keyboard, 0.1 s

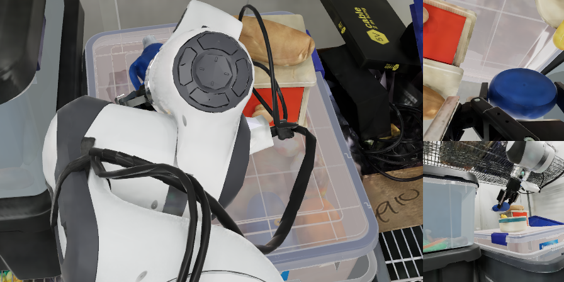R -62 652 599, -19 75 63, -92 10 -39, 73. Camera 1030, 0 79 62, 100 0 0

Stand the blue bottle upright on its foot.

> d12 r1 s10 q2 x40
